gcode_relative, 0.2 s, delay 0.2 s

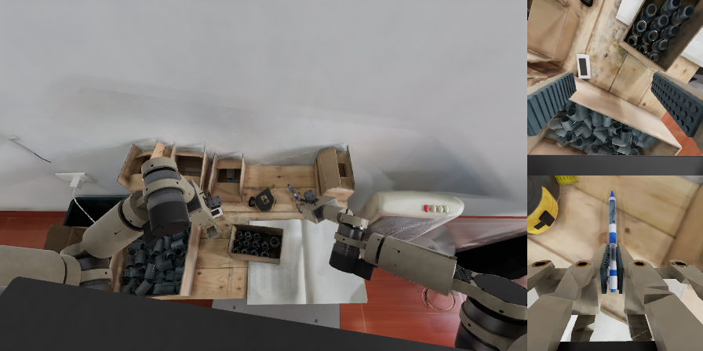R 511 -49 28, 44 32 -84, 59 -81 0, 7. L 374 203 152, 6 -7 -100, -84 -55 -1, 75. Base. Head 8 62. Camera 174 7 831, 47 9 -88, 14 -99 -3

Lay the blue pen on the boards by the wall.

T1 G91 G1 X-0.2 Y0.5 Z-0.2 A-0.1 B0.4 C0.0 S27.5
T2 G91 G1 X0.0 Y0.0 Z0.0 A0.0 B0.0 C0.0 S75.3
